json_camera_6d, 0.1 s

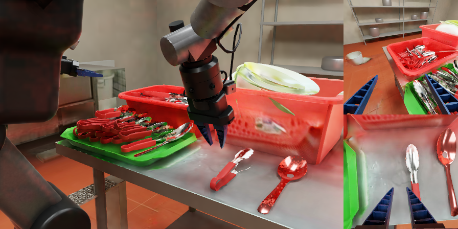R 113 73 779, 25 81 52, 76 16 -62, 29. L -290 -154 1154, 85 13 51, 48 22 -85, 101. Camera 352, 0 -97 -26
{"right": {"position": [0.113, 0.073, 0.779], "rotation": [0.592, -0.559, 0.581, 0.765, 0.162, -0.623], "gripper": 0.029}, "left": {"position": [-0.290, -0.154, 1.154], "rotation": [0.220, -0.967, -0.126, 0.477, 0.219, -0.851], "gripper": 0.101}}

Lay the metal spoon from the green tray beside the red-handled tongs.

{"right": {"position": [0.102, 0.070, 0.786], "rotation": [0.595, -0.566, 0.571, 0.760, 0.164, -0.629], "gripper": 0.029}, "left": {"position": [-0.290, -0.154, 1.154], "rotation": [0.220, -0.967, -0.126, 0.477, 0.219, -0.851], "gripper": 0.101}}
